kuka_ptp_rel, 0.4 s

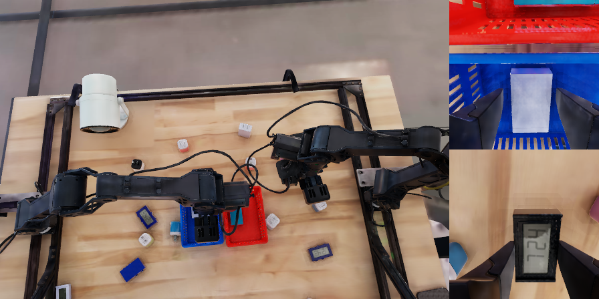R joints -20 84 46 -53 0 -27, 74 -259 47, 0 -1 -100, 99 13 -1, 33. L joints 0 134 109 -66 0 -1, 0 20 30, -1 2 -100, -100 -2 1, 42. Camera -152 -25 942, 33 -2 -94, -8 -100 0

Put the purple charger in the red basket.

R: PTP_REL {A1 5.35, A2 3.65, A3 12.15, A4 -8.92, A5 -0.15, A6 6.58}
R: GRIP(0.0)
L: PTP_REL {A1 -0.21, A2 -8.24, A3 -3.76, A4 -4.33, A5 -0.28, A6 13.04}
L: GRIP(44.0)
